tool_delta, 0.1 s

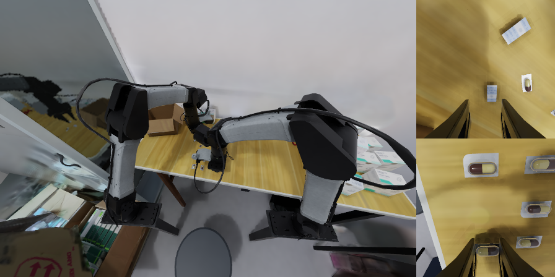R 22 532 280, -3 100 1, 21 -1 98, 25. L -83 503 474, 4 100 3, 47 1 -88, 33. Camera 553, -3 76 65, 100 4 0

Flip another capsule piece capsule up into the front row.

R494498504502496499495 L492503510498492501501
